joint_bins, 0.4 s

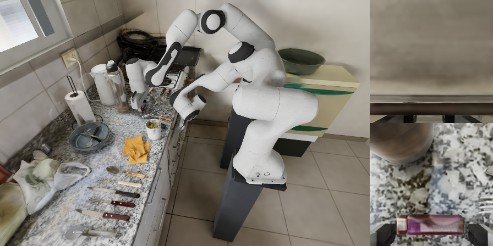R joints 13 56 16 -82 -18 134 77, 638 5 26, -3 0 -100, 6 -100 0, 77. L joints -88 81 46 -115 34 199 -72, 432 -28 -132, 56 5 -82, 6 -100 -2, 26. Camera 169 837 694, 17 -73 -67, -97 -23 0

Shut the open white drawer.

120 100 134 102 130 126 129 255 109 124 129 111 123 130 123 120
